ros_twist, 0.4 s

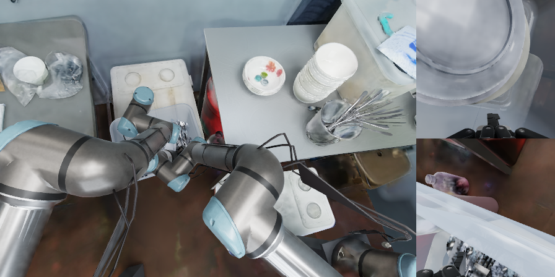R 541 46 -359, 23 -41 -88, -35 81 -47, 75. L 714 234 -327, 0 29 -96, -35 90 27, 0. Camera 259 88 701, 31 -18 -93, -22 -97 11

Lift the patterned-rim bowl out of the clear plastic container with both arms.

right_twist: {linear: {x: 0.000, y: 0.000, z: 0.000}, angular: {x: 0.00, y: 0.00, z: 0.00}}
right_gripper: {position: 0.074}
left_twist: {linear: {x: -0.002, y: -0.002, z: -0.023}, angular: {x: 0.00, y: 0.00, z: 0.00}}
left_gripper: {position: 0.000}
